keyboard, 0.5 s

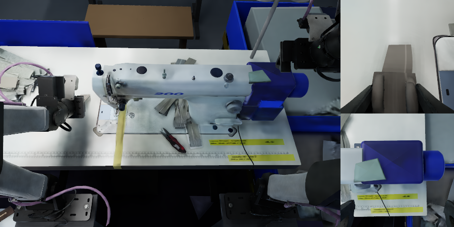R 330 440 416, 2 88 47, 100 -2 0, 90. L -291 703 460, -1 74 67, 100 0 2, 39. Camera 758, 3 85 52, 100 -4 0

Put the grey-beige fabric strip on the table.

L> f27 s33 i1 x3
